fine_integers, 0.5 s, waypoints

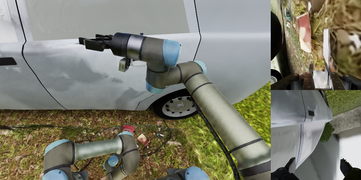R 398 131 1174, 40 91 -5, -86 40 32, 88. L 391 -16 55, 68 -50 -54, -30 49 -82, 25. Camera -48 -23 1409, 65 -3 -76, -3 -100 2
39835,13119,117412,-7110,15981,11173,8760,39066,-1641,5542,-8372,22274,-10875,2519

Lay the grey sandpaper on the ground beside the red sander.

39836,13124,117399,-7109,15978,11187,8727,36411,208,15884,-8408,22259,-10959,8758
